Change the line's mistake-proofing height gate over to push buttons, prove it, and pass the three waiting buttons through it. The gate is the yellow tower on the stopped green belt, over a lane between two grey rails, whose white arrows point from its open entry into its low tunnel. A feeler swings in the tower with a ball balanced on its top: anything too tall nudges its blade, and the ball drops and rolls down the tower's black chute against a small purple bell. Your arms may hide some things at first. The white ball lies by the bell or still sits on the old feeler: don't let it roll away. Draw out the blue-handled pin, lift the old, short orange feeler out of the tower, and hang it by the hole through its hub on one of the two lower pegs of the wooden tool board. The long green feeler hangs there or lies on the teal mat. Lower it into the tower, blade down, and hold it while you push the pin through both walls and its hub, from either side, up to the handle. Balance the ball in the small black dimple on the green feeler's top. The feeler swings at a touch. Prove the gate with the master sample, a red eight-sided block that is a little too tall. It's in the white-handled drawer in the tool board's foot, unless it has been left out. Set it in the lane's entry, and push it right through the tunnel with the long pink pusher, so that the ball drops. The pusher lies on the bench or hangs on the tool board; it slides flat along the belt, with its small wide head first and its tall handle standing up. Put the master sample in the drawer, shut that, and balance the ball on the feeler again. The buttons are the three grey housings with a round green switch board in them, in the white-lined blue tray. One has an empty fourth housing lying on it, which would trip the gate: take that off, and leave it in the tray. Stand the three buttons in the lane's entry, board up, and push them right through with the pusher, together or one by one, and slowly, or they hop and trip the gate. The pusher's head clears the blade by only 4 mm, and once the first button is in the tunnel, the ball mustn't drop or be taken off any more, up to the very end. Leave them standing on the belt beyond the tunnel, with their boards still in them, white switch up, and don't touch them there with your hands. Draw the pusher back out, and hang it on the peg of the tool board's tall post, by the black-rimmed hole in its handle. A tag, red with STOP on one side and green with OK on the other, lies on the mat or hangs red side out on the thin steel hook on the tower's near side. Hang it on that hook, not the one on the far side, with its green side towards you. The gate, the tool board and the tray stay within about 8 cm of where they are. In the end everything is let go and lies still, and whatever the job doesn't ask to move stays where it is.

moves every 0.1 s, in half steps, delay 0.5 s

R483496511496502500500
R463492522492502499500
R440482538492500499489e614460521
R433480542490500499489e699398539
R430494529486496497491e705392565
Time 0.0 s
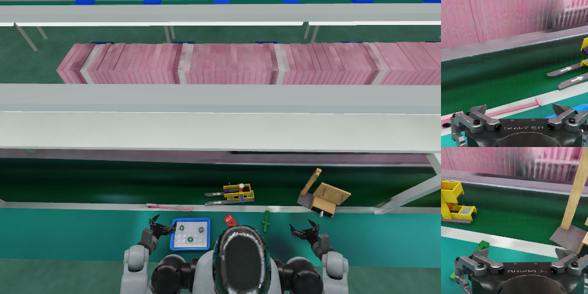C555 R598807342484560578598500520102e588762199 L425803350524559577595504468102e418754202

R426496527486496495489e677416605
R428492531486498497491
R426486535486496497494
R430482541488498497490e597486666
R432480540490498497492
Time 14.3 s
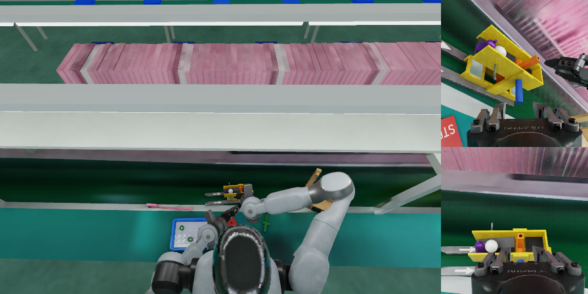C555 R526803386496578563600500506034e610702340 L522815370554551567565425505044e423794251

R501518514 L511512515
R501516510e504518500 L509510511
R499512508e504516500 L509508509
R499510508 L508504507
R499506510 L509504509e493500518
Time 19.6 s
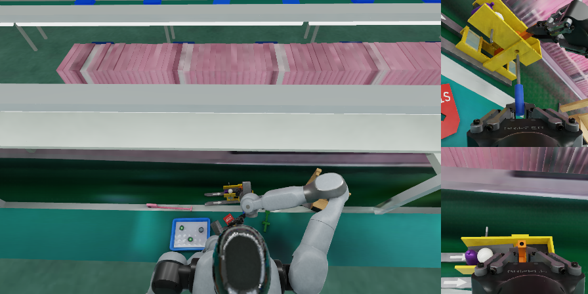C555 R526810393496578562600500506012e609707342 L529820358554550568565424504014e420792247

R498464498e511496491
R496446500e517490487
R498428500
R496410502
R496404502
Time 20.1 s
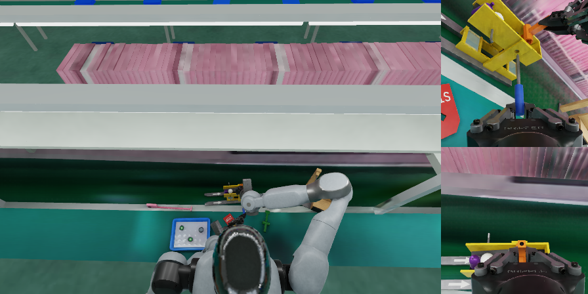C555 R526803393496578562600500506012e611703340 L529820358554550568565424504014e420792247

R496420502
R500436502
R520466493500502500490
R535482490500506500490
R555498480500508500490
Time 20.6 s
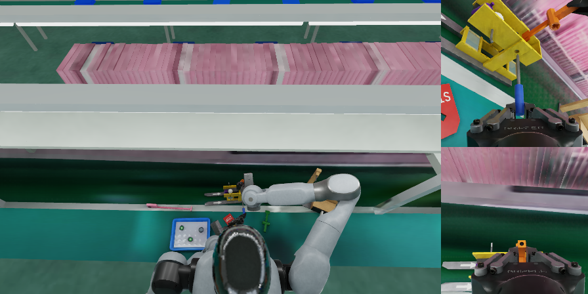C555 R526784393496578562600500506012e615697335 L529820358554550568565424504014e420792247

R567506476500510500490
R557510478498508500490
R555508480498508500490
R563508480498508500490
R573510475498510500490
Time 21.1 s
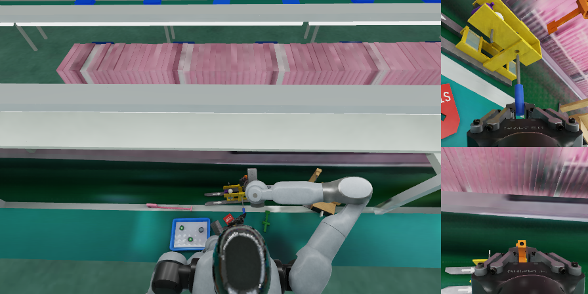C555 R532777392498578563600500503012e620693330 L529820358554550568565424504014e420792247

R545506483498506500490
R543506483498506500490
R557508480498508500490
R573512475498510500490
R545508483500506500490
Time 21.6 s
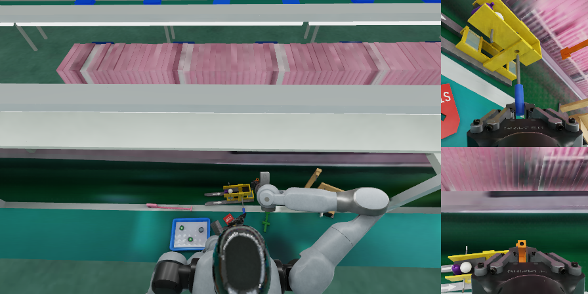C555 R549779387503579562600500495012e631695319 L529820358554550568565424504014e420792247

R543506481498506502490
R557506478498508502490
R573510477498512500490
R543508483498506500490
R543506483500506500490
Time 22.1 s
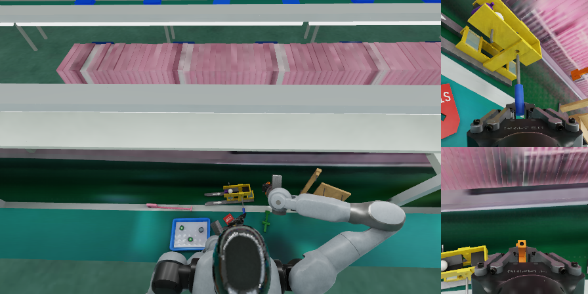C555 R562781383507579561599500488012e639698306 L529820358554550568565424504014e420792247

R557506480500508500490
R570512473498512502490
R543506485498508502490
R543506483498506502490
R557508480498508500490
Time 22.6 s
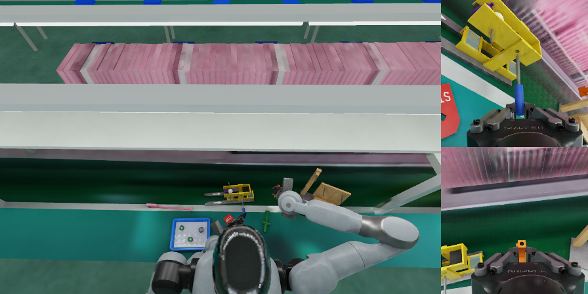C555 R574782379511580559598500482012e645703293 L529820358554550568565424504014e420792247

R573510475498512500490
R543506485500508500490
R545506485500508502490
R559508480498508502490
R573510477498512502490
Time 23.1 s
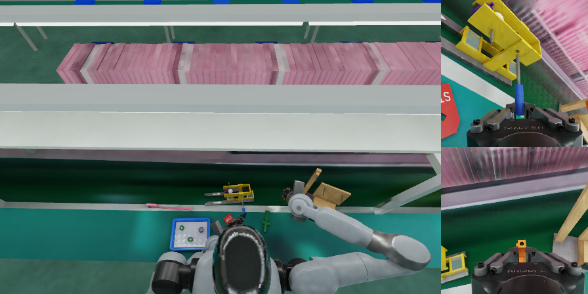C555 R589784375515581557597500475012e649709277 L529820358554550568565424504014e420792247

R545506487500508500490
R545504487500508500490
R557506482498508500490
R573506481500512502490
R547502489502508502490e491502460
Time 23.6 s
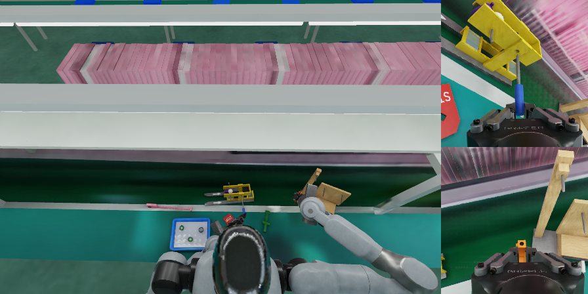C555 R605786370519581555595500467012e649717260 L529820358554550568565424504014e420792247

R543502489500508500490e494494466
R547506485498506498490
R553506485498508500490
R541504487500506502490
R530502492500506500490
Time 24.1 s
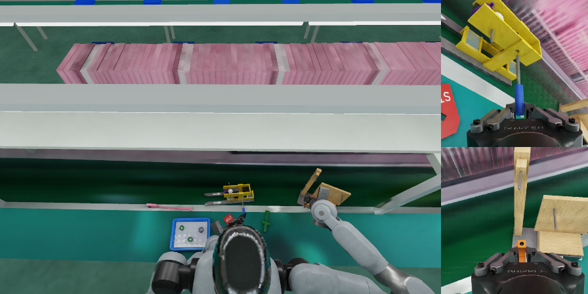C555 R616787366522582553592500462012e648722249 L529820358554550568565424504014e420792247

R526502492e497488486
R520500495e497484488
R520500495500504500490
R516502495
R514502495
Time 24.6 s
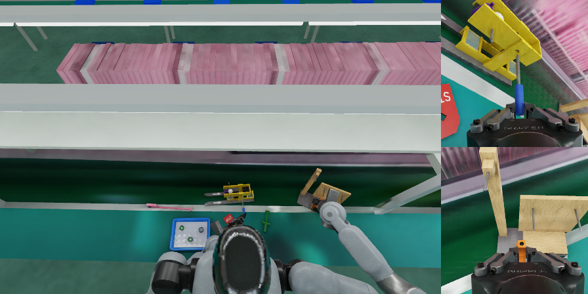C555 R626788363525582551590499457012e646722243 L529820358554550568565424504014e420792247

R514500495
R514500497
R514500497500502500490e500486496
R508500497e500486498
hold
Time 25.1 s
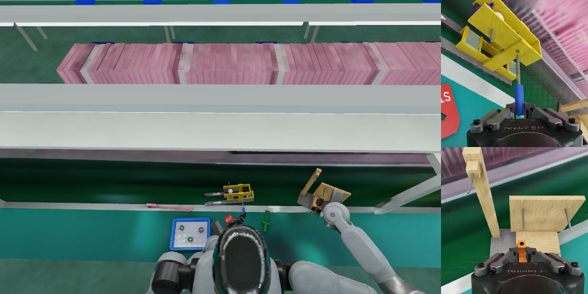C555 R630789362526583550590499456012e645720240 L529820358554550568565424504014e420792247

hold
hold
hold
R503502516
R508504530500500502490
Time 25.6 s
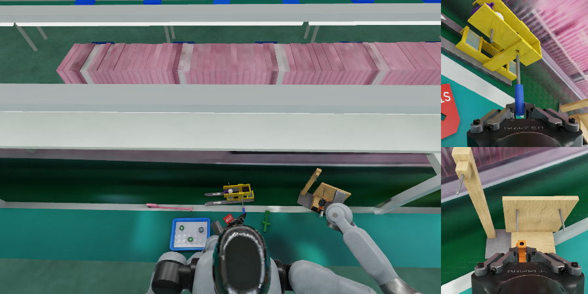C555 R633789361527583550589499455012e645719240 L529820358554550568565424504014e420792247

R512506533
R514506529498500502490
R512506523
R513506521
R514506523
R516506525
R516506525
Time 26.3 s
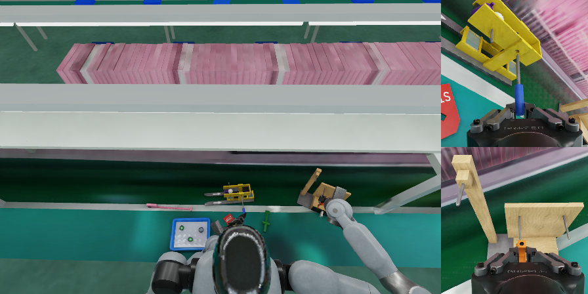C555 R634790367525583550589500455012e647718245 L529820358554550568565424504014e420792247

R516506523
R513506519
R509504511
R507504508
R507504508
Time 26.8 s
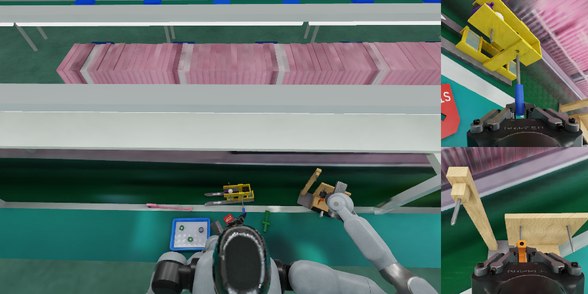C555 R637790374525583550589500455012e648718251 L529820358554550568565424504014e420792247

R507506510
R507506510
R507504510
R507504508
R504504502
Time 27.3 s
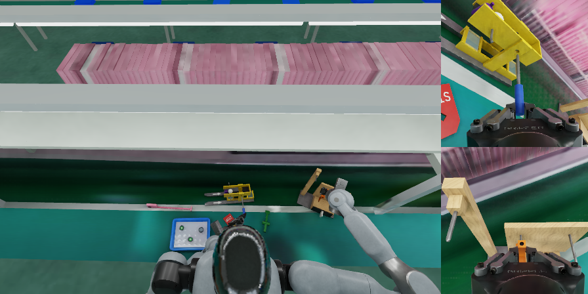C555 R639791377525583550589500455012e649717254 L529820358554550568565424504014e420792247

R502504498
R502504498
R502504498
R502504498
R502504498
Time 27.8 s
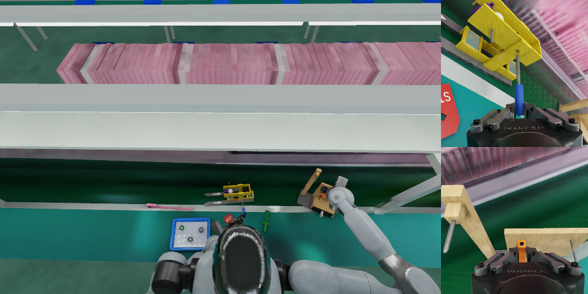C555 R640791379525583550589500455012e649717256 L529820358554550568565424504014e420792247

R502504498
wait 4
R500500500500500500523
R500500500500500500523
R500500500500500500520
R500500500500500500507
hold
hold
hold
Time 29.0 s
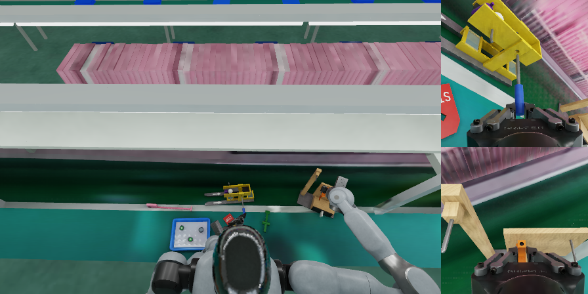C555 R640792379525583549589500455027e649717256 L529820358554550568565424504014e420792247

hold
R495482488
R488464477
R480448473
R474446472
R462472470
R450496473500498502500
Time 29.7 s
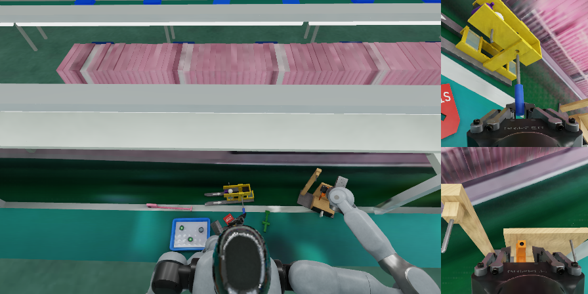C555 R640791378525584549589499455033e649717255 L529820358554550568565424504014e420792247

R440522472496496502500
R440536472496496502500
R448536475496496500500e500484504
R446536475496494500500e503482508
R442536476496494502500
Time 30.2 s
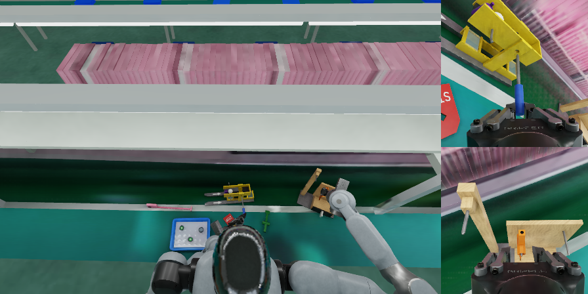C555 R633783371525583549589500455033e648718250 L529820358554550568565424504014e420792247

R436540472496496502500
R459526481
R457528479496496500500
R452532477496496500500
R436542470496494502500
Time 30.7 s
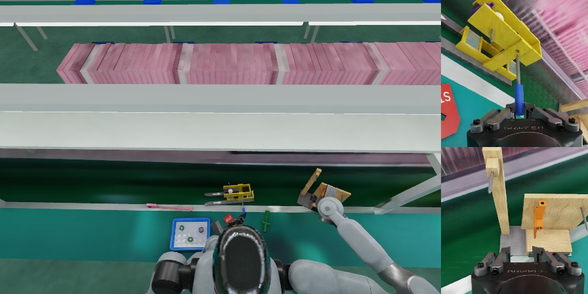C555 R619793364522585547591500457033e648716251 L529820358554550568565424504014e420792247

R459528479
R456528477496496502500
R450534477
R436542470494496502500
R456528477494496500500
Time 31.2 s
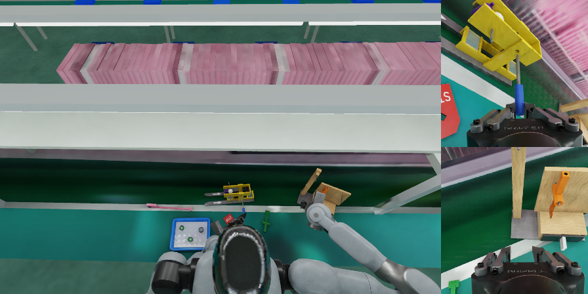C555 R609800360521586547591500459033e649716256 L529820358554550568565424504014e420792247

R459526481496496500500
R450534477498496500500
R438542468494494502500
R458528475494496502500
R461526478
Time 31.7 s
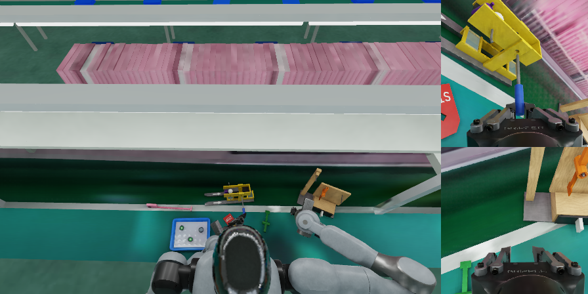C555 R597808355519587545592500461033e650716266 L529820358554550568565424504014e420792247

R450534477498498500500
R434544466494494502500e490542561
R458528477496496502500e492534531
R459526479496498502500
R451530479498498500500
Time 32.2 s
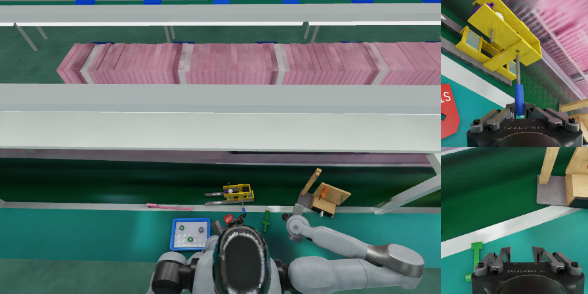C555 R588814351518588544593500463033e649719276 L529820358554550568565424504014e420792247

R438540472496494502500
R463528478496496502500
R467526480496498500500
R463528482
R457530479496496502500
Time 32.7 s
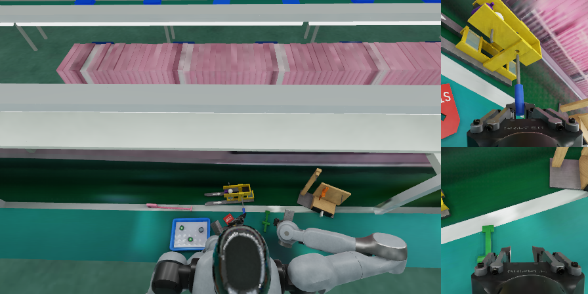C555 R575822345516589542594500465033e647727288 L529820358554550568565424504014e420792247

R469524482
R479516487
R481514487
R483512489498498500500e484506529
R485512491e486500529
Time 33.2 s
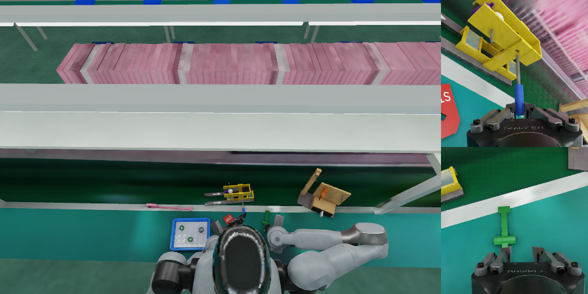C555 R564830340513591540595500468033e641735300 L529820358554550568565424504014e420792247

R490508497
R492508495
R492506495
R492508493
R492508495498500500500e488494525
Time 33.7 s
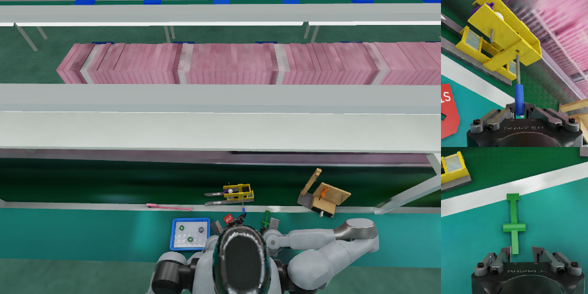C555 R560833338513591540595500469033e638739305 L529820358554550568565424504014e420792247

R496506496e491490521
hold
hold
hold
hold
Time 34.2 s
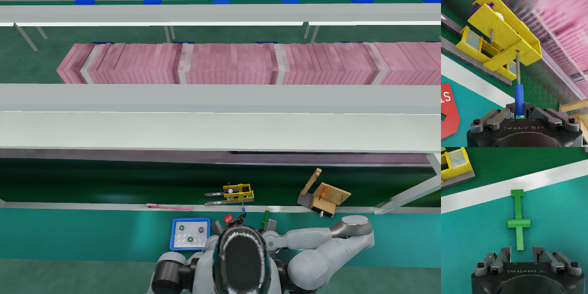C555 R558835337512591539595500469033e636739309 L529820358554550568565424504014e420792247

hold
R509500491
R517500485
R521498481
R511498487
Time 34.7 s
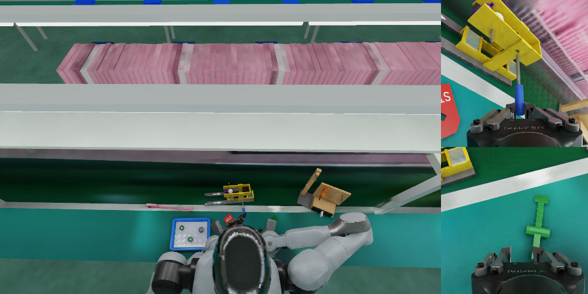C555 R557835337513591539595500469033e636738310 L529820358554550568565424504014e420792247

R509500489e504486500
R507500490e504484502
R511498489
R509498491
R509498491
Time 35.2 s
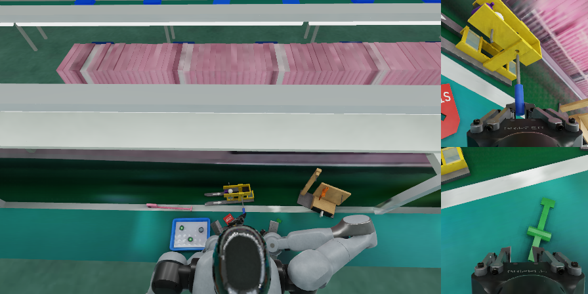C555 R561835334513591539595500469033e638737307 L529820358554550568565424504014e420792247

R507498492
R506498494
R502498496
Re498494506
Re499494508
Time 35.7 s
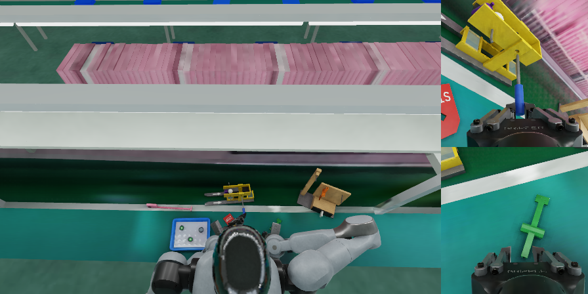C555 R563835332513591539595500469033e639735306 L529820358554550568565424504014e420792247

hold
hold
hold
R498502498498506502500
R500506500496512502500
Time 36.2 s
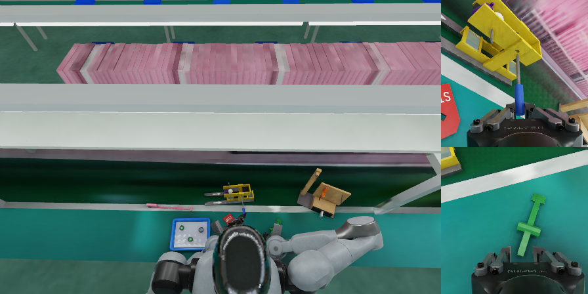C555 R564835332513591539595500469033e639734305 L529820358554550568565424504014e420792247

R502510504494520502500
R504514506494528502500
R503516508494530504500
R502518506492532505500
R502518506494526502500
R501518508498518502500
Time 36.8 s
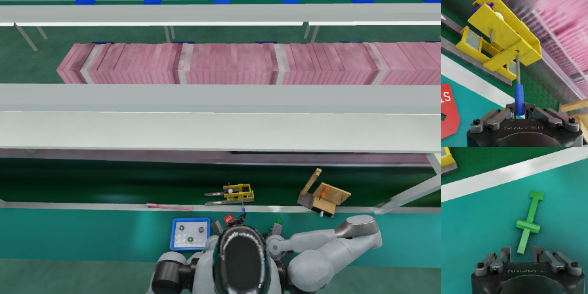C555 R564836330515593534592500461033e639734307 L529820358554550568565424504014e420792247

R502514504498512502500e497518492
R502512504
R502512502
R502514502
R500512502
